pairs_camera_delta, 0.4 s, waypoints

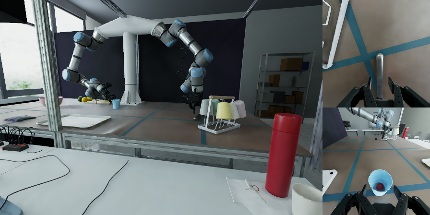R -446 -54 1484, 72 67 -17, -37 17 -91, 87. L 271 43 1136, 12 91 40, -87 -10 49, 56. Camera 282, 0 -98 -18

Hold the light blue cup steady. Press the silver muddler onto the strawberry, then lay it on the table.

R: position x=+13 y=+13 z=-4 rotation rx=-0.1 ry=-0.1 rz=+0.0 | L: position x=+0 y=+11 z=+5 rotation rx=+0.1 ry=+0.1 rz=+0.1 grip=-1
